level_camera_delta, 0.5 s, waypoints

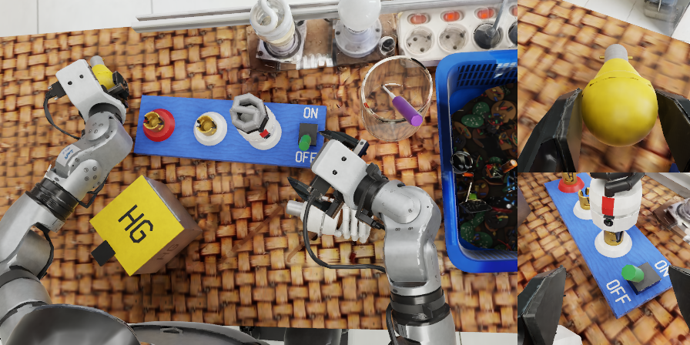R -67 752 136, -74 45 50, 56 1 83, 73. L -418 808 286, -37 58 72, 89 1 45, 52. Camera 853, -18 97 15, 98 18 0

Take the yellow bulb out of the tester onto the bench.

R500500500500500500499 L496510498501495501489
